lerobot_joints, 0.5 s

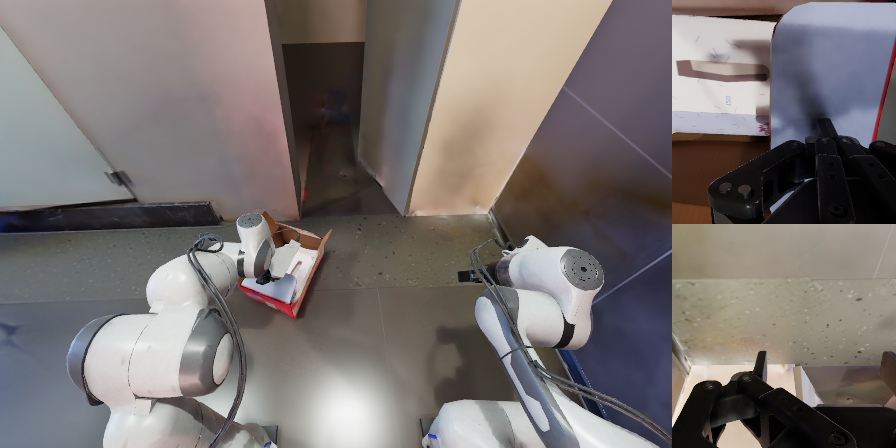R joints -4 -63 -8 -162 -3 127 -9, 346 -367 392, 47 2 -88, 0 100 2, 88. L joints -28 2 22 -137 0 141 -75, 497 263 161, 2 1 -100, -92 38 -2, 0. Camera -46 31 1106, 65 -1 -76, -4 -100 -1
{"right_j1.pos": -4.3, "right_j2.pos": -62.7, "right_j3.pos": -7.7, "right_j4.pos": -161.6, "right_j5.pos": -2.9, "right_j6.pos": 126.8, "right_j7.pos": -9.0, "right_grip.pos": 100, "left_j1.pos": -27.7, "left_j2.pos": 2.0, "left_j3.pos": 21.8, "left_j4.pos": -137.3, "left_j5.pos": 0.0, "left_j6.pos": 141.3, "left_j7.pos": -74.7, "left_grip.pos": 0}

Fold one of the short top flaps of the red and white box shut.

{"right_j1.pos": -3.6, "right_j2.pos": -61.5, "right_j3.pos": -6.4, "right_j4.pos": -161.3, "right_j5.pos": -2.0, "right_j6.pos": 126.9, "right_j7.pos": -7.2, "right_grip.pos": 93, "left_j1.pos": -27.3, "left_j2.pos": 9.6, "left_j3.pos": 20.7, "left_j4.pos": -127.1, "left_j5.pos": -4.9, "left_j6.pos": 137.8, "left_j7.pos": -71.8, "left_grip.pos": 0}
